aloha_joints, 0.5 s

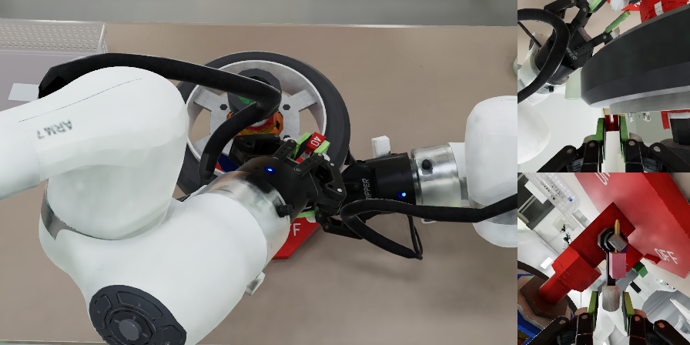R joints 111 -69 -92 -155 41 168 8, 350 -44 101, -6 97 -24, -67 -22 -71, 28. L joints -40 -21 -14 -142 77 161 90, 339 -59 265, 73 -41 -54, 50 87 3, 15. Camera -13 -8 861, 47 2 -88, 2 -100 -1
[-0.697, -0.370, -0.249, -2.478, 1.348, 2.817, 1.568, 0.19, 1.936, -1.207, -1.600, -2.707, 0.710, 2.938, 0.148, 0.34]

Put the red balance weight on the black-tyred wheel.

[-0.688, -0.350, -0.257, -2.475, 1.406, 2.820, 1.509, 0.00, 1.936, -1.207, -1.600, -2.707, 0.710, 2.938, 0.148, 0.35]
